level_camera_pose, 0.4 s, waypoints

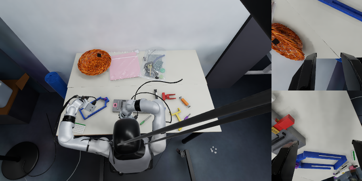R -105 906 296, -27 96 5, -55 -11 -83, 64. L -357 873 423, -9 82 57, -59 42 -69, 28. Camera 1046, -1 87 49, 100 2 0
R474727324473596505445489417064 L411718356491582557441542431028

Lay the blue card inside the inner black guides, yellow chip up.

R472724327466594505433479429069
